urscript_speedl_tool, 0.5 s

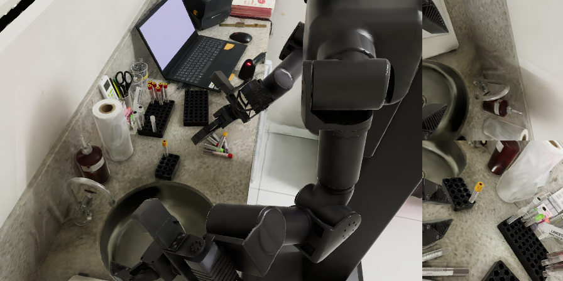R -43 844 772, -69 73 -4, 46 48 75, 23. L -172 691 336, -69 58 44, 55 1 84, 103. Camera 932, 0 74 67, 100 0 0

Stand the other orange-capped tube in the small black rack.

speedl(in_tool([0.006, 0.055, -0.055, -0.21, -0.35, 0.58]), a=5) # right
rq_move(196) # right
speedl(in_tool([0.000, 0.000, 0.000, 0.00, 0.00, 0.00]), a=5) # left
rq_move(0) # left
